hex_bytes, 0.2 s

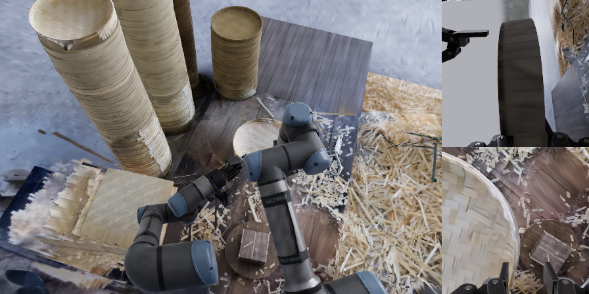R 213 1049 565, 1 100 -1, 34 -1 -94, 40. L 92 1106 632, 80 0 60, 0 100 0, 31. Camera 1502, 0 85 53, 100 0 0

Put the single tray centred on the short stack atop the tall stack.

8569A26D98008008008A2800800800800800800FEB
